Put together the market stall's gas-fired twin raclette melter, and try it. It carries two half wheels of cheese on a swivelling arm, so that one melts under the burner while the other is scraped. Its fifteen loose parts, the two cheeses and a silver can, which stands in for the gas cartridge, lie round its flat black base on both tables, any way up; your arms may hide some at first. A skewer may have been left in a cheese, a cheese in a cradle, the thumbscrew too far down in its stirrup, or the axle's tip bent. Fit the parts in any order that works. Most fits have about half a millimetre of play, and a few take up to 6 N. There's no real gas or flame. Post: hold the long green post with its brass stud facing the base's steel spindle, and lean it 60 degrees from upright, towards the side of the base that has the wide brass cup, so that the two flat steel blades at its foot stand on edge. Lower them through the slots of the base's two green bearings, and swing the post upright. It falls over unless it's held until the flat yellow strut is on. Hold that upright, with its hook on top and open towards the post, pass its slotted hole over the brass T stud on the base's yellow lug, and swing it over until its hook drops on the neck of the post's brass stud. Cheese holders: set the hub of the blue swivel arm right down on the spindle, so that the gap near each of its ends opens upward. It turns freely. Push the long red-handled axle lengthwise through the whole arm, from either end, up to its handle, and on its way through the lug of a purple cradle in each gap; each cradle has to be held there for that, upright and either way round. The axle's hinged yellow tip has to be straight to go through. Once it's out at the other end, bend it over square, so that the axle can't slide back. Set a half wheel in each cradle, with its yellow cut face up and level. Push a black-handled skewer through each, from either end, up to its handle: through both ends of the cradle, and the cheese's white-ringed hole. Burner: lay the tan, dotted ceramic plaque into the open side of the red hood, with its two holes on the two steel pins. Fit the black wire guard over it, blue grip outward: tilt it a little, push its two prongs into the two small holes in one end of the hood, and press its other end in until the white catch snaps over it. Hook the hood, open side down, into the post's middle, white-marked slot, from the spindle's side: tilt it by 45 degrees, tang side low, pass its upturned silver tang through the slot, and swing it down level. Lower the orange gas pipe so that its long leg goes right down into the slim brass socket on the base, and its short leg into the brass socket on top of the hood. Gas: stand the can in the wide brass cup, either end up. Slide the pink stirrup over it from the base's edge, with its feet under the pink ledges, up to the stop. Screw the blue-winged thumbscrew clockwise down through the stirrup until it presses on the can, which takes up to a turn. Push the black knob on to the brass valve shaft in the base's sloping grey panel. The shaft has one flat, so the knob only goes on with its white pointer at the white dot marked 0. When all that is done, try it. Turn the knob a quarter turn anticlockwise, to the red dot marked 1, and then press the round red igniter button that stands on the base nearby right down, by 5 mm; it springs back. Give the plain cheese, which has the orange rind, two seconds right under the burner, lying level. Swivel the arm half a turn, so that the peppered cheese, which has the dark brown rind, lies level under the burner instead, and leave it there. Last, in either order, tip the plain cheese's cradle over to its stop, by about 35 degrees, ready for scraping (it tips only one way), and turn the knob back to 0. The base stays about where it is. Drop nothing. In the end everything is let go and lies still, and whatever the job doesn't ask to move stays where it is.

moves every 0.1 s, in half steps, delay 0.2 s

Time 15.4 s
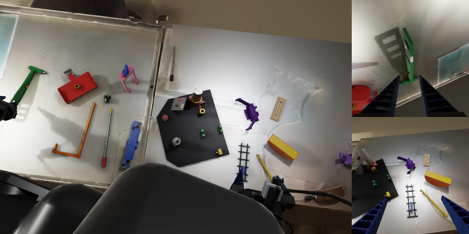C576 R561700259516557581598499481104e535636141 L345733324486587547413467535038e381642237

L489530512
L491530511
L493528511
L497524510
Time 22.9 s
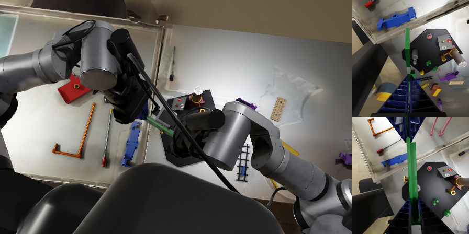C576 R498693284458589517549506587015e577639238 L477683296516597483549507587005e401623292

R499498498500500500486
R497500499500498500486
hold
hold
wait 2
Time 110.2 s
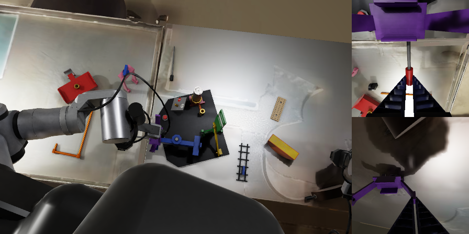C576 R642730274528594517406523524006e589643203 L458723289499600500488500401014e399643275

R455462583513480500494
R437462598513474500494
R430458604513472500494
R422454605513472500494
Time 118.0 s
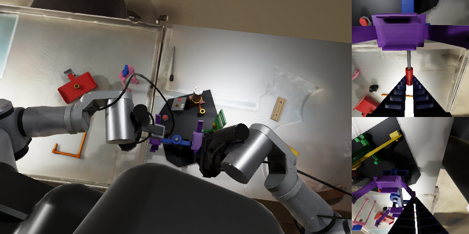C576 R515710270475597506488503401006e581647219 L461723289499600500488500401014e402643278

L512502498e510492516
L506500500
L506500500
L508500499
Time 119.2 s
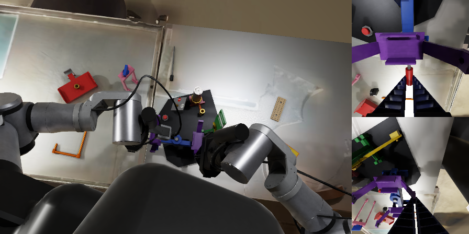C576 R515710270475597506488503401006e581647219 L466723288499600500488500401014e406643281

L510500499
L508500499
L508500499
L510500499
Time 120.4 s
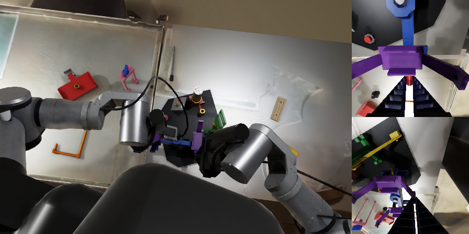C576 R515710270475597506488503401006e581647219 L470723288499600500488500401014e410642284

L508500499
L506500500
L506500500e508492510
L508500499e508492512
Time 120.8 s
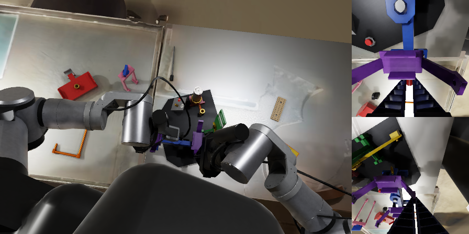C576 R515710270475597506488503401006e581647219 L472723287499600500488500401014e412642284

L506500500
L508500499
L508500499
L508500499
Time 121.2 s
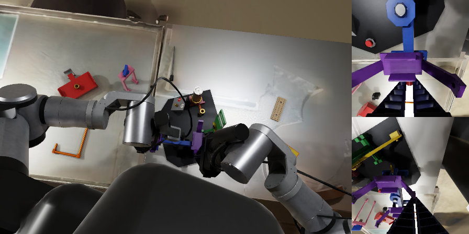C576 R515710270475597506488503401006e581647219 L473723287499600500488500401014e413642286

L508500499
L508500499
L508500499
L508500499
L508500499
L508500499
R501500502500498500514 L508500499
R501500502500498500509 L508500499
R501502502500500500505 L508500499
L508500499
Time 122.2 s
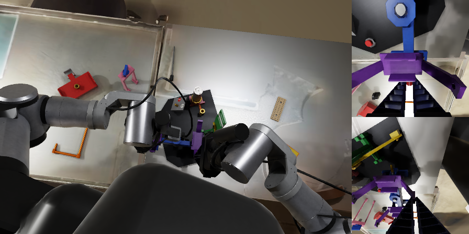C576 R514710269475597505489503401008e581647219 L473724287498600500488500401014e413642286

L508500499
L508500499
R504490499 L508500499
R506480498 L508500499
R513462500 L508500499
R515450499 L508500499
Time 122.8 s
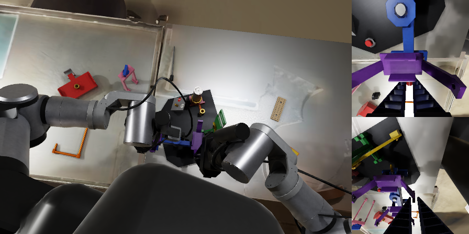C576 R515709269475597505489502401014e582647219 L473724287498600500488500401014e413642286

R516462505507498502500 L508500499
R517482507512496504500 L508500499
R520514510522492509500 L508500499
R524536515534488514500 L508500499
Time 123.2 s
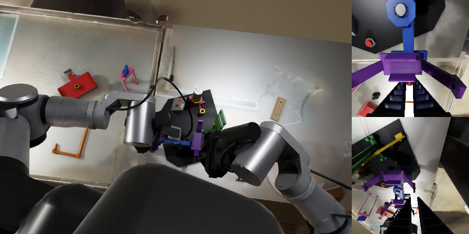C576 R518702270474596508490505401014e585644217 L473724287498600500488500401014e413642286

R531550510536488513500 L508500499
R529552511538488512500 L508500499
R529546509533492510500 L508500499
R525538504525494506500 L508500499
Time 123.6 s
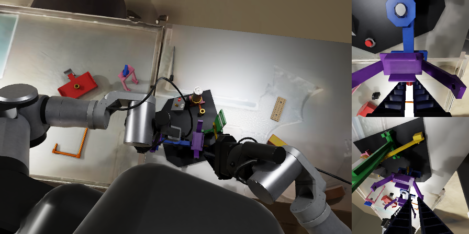C576 R522708274463588529499531405014e590643201 L473724287498600500488500401014e413642286

R518524504516496503500 L508500499
R513518500507498502500 L508500499
R504508501 L508500499
R503506497 L508500499
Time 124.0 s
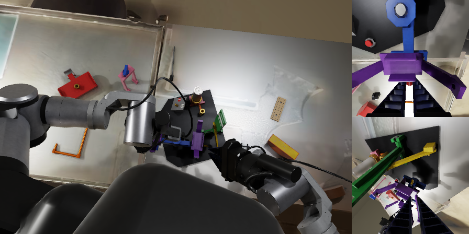C576 R526715276457580542502547412014e590642191 L473724287498600500488500401014e413642286

L508500499
L508500499
L508500499
L508500499
L508500499
L508500499
L508500499
R502502499501500510486 L508500499
R502504499502498518486 L508500499
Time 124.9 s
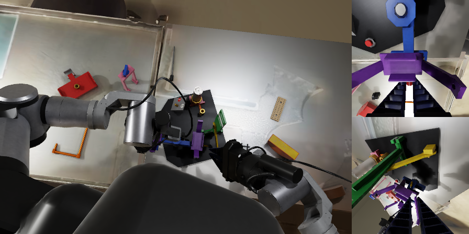C576 R526715275457580542502548412014e591641190 L473724287498600500488500401014e413642286

R510508499504502518500 L508500499
R508506499509506520500 L508500499
R508508497507508521500 L508500499
R510510499505508521500 L508500499
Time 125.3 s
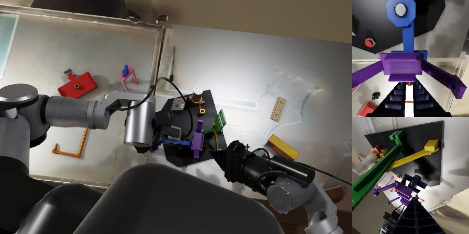C576 R526715276448573544498550414000e592640189 L473724287498600500488500401014e413642286

R507506502512512523500 L508500499
R511508501517520526500 L508500499
R508508497513518519500 L508500499
R508508499505512509500 L508500499
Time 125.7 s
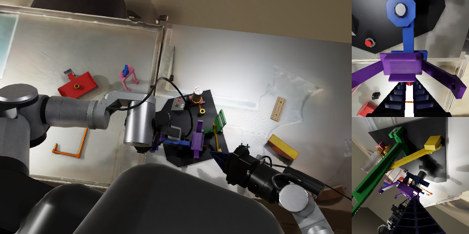C576 R526716275439557555481557420000e587644182 L473724287498600500488500401014e413642286

R503500503503506503500 L508500499
L508498499
L508498499
R501496504 L508500499
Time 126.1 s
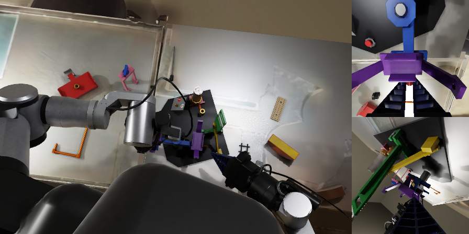C576 R527717275439551561472559424000e580648177 L473724287498600500488500401014e413642286

R501496502 L508500499
L508498499
L508498499
L508500499
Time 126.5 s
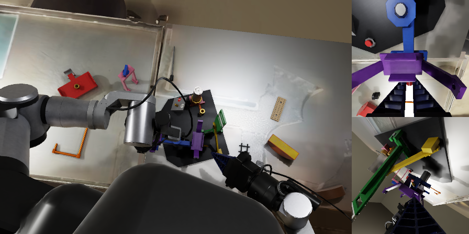C576 R528717275440550562472559424000e580648177 L473724287498600500488500401014e413642286

L508500499
L508498499
L508498499
R493506509 L508498499
R486512515 L508498499
R479516520 L508498499
R477520520 L508498499
R483518519 L508498499
R490514514 L508498499
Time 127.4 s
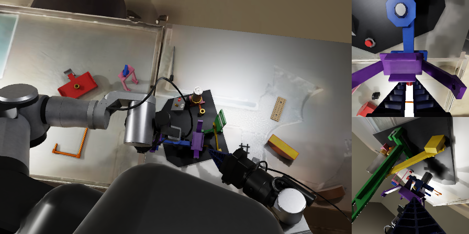C576 R524719278440550562472559425000e578650179 L473724287498600500488500401014e413642286

R498510507 L508498499
R505510502 L508498499
R507510502 L508498499
R510510505 L508500499
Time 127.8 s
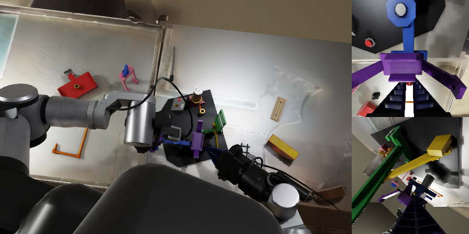C576 R523721281439550562472559424000e576653182 L473724287498600500488500401014e413642286

R510514505 L508500499
R511516507 L508500499
R511520507 L509500501
R510522505 L508500504
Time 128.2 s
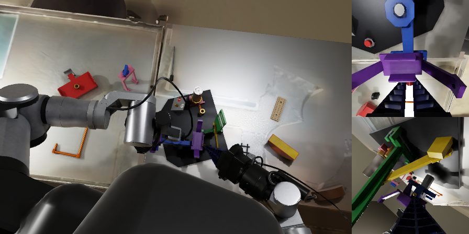C576 R523722281438549561472559424000e576653183 L473724287498600500488499401014e414642286

R510524505 L508500506
R510526503 L507500508
R500500500500500500500 L506500511
R500500500 L506500513
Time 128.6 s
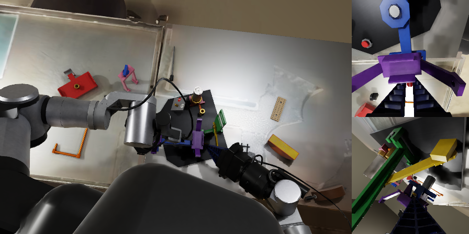C576 R523722282438548562471559425000e575654184 L473723285498600498488498401014e414642286

R502502499 L506500513
R502500499 L506500511
R504500499 L508500510
L507498508
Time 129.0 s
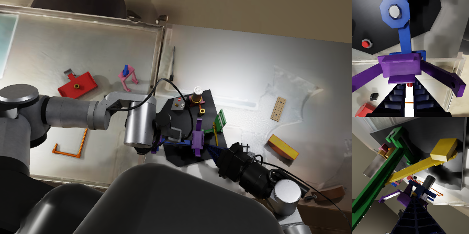C576 R523722282437548562471559425000e575654185 L473724286498600499488499401014e414642286

L506498506
L506498506
R503504503 L506498506
R503508503 L506498506
R503512503 L506498506
R500500500 L506498506
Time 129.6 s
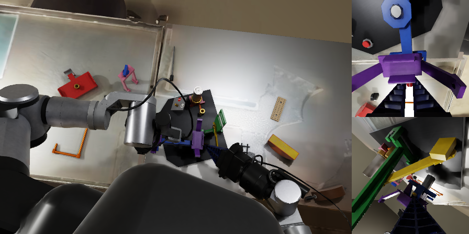C576 R523722282437548561471559425000e575654184 L473724286498600499488499401014e414642286

R500500500500500500500 L507498508
R499500498 L507498508
L506498506
R510500499 L506498506
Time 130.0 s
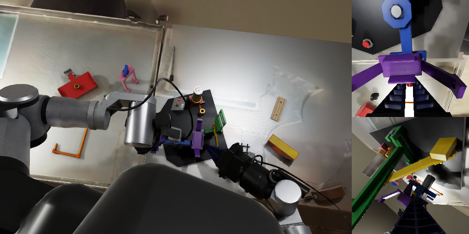C576 R523722282437548561471559425000e575654184 L473724286498600499488499401014e414642286

R518500498 L506498506
R516502499 L506498504
R511500494 L506498504
R507496491 L506498504
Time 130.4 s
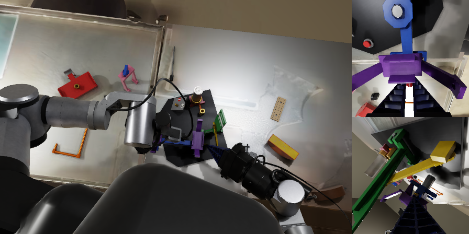C576 R525722282437547561471559425000e575654184 L473724287498600500488500401014e414642286

R507494489 L505498502
R502494493 L505498502
R504494492 L505498502
R507490489 L505498502
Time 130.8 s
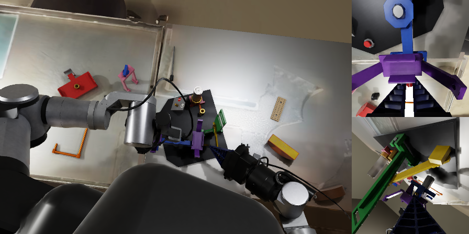C576 R527721281437548562471559425000e576653183 L473724287498600500488500401014e414642286

R506494492 L505498502
R499498496 L505498502
R495498498 L505498502
R497498497 L505498502
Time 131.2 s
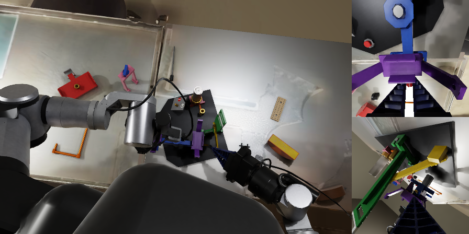C576 R528720279437548562471559425000e577652182 L473724287498600500488500401014e414642286

L505498502
L505498502
L505498502
L505498502
R497500497503496490500 L505498502
R496498495508492480500 L505498502
R492496490515482465500 L505498502
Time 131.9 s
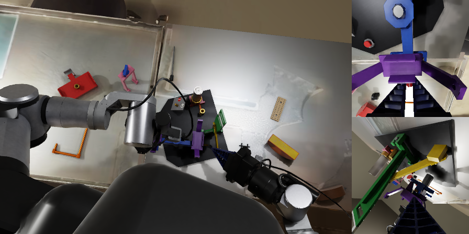C576 R528720279438548561473560425000e577652181 L473724287498600500488500401014e414642286

R491494486518476454500 L505498502
R487490486520474453500 L505498502
R483488487520470453500 L505498502
R485490486516470454500 L505498502
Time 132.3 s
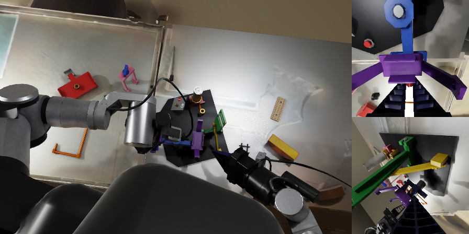C576 R529720277446559560502572430000e582647180 L473724287498600500488500401014e414642286

R486488490513472459500 L505498502
R489492491508480474500 L505498502
R490494495506488485500 L505498502
R495498498502494493500 L505498502
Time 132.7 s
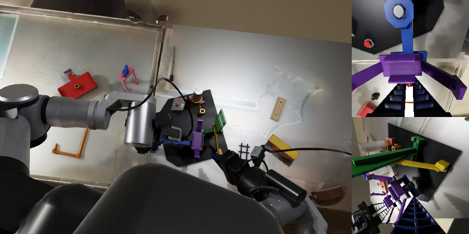C576 R527720274454569556536572441000e587643180 L473724287498600500488500401014e414642286

R496498499 L505498502
L505498502
L505498502
L505498502
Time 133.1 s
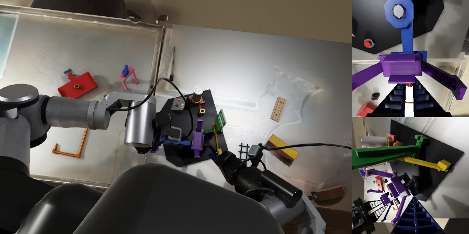C576 R526719274456570555544571445000e586644180 L473724287498600500488500401014e414642286

L505498502
L505498502
L505498502
R499504503 L505498502
R496506506 L505498502
R494508506 L505498502
R494508506 L505498502
R496510506 L505498502
R496508506 L505498502
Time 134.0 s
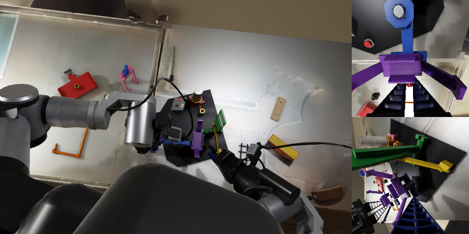C576 R525720275456570555544571445000e585645182 L473724287498600500488500401014e414642286

R496508506 L505498502
R494508508 L505498502
R496506506 L505498502
R498506505 L505498502
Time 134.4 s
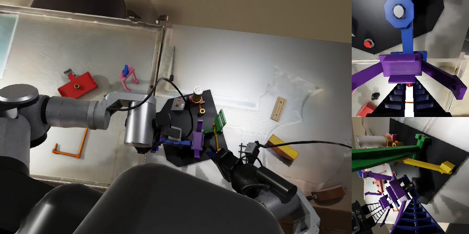C576 R525721276456571555544571445000e585646183 L473724287498600500488500401014e414642286

R496508506 L505498502
R494508506 L505498502
R494506506 L505498502
R496508506 L505498502
